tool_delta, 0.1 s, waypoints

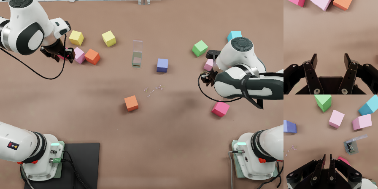R 338 907 398, 1 100 2, 99 -1 -10, 20. L -376 795 473, 0 100 0, 99 0 -11, 63. Camera 1036, -1 94 35, 100 1 0

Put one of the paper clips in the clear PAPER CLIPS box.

R494405549500498523499 L500499500500500499499
